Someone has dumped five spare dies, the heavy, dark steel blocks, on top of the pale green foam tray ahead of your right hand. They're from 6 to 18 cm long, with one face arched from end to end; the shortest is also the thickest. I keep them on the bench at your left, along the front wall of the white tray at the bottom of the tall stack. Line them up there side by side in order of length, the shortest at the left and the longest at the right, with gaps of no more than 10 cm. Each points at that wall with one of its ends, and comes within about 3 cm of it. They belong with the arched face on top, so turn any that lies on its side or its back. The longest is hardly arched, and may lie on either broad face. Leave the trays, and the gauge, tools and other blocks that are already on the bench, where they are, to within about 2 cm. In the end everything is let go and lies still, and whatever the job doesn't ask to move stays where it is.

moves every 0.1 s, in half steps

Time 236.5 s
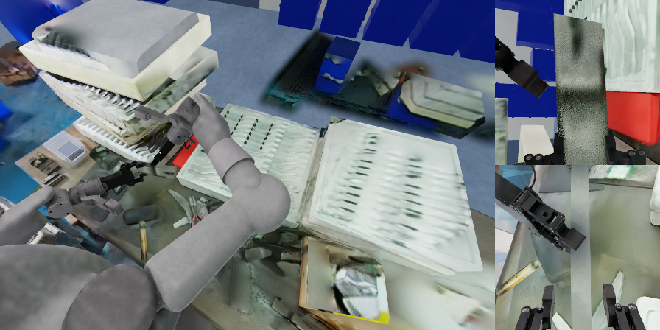C558 R421657352434573483517536592046e507604296 L405668350574526563496594466035e301655252

R587476467500502500521 L462508480485488495490
R583482463500502500514 L458524484475478491490
R565488469502500500515 L456532486471474489490
R550490477502500500508e528478463 L460536486469474487490
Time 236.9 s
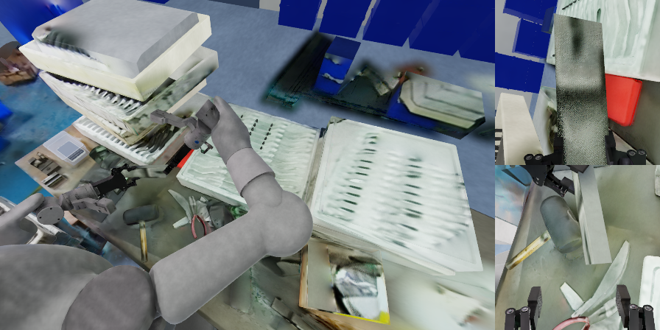C558 R436654345434574483517536592067e516601286 L396671348565531569511586451035e299654245

R525492489500500500505e514478480 L461536488469472487490
R510492499 L462534486469472487490
R500494502 L464532484469474487490
L464532486467474487490
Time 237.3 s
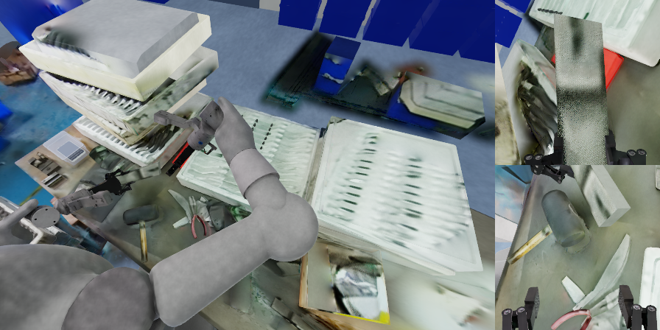C558 R438654345435574484518536592070e517599284 L388678347553542574531571437035e301656238

L464532486469474487490
Re502484498 L466530485470474487490
Re500480498 L466530485468474485490
R502498504 L466530485468476485490
